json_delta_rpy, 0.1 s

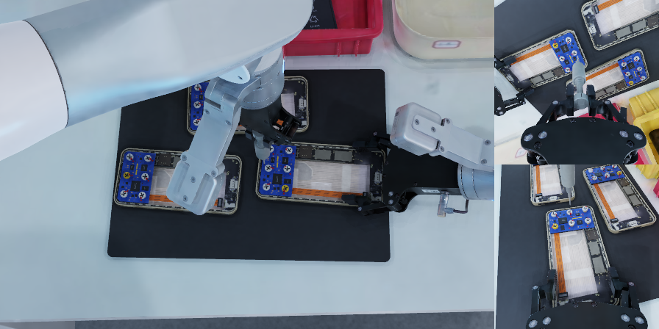R 424 -63 24, 17 82 -54, 98 -20 1, 63. L 437 56 128, 1 1 -100, 46 89 2, 15. Camera 154 -1 861, 32 9 -94, 4 -100 -8

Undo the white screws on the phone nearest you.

{"right": {"grip": 0.89}, "left": {"position": {"x": -1.1, "y": -3.2, "z": -1.6}, "rotation": {"roll": -0.7, "pitch": 0.1, "yaw": -9.6}, "grip": 0.00}}
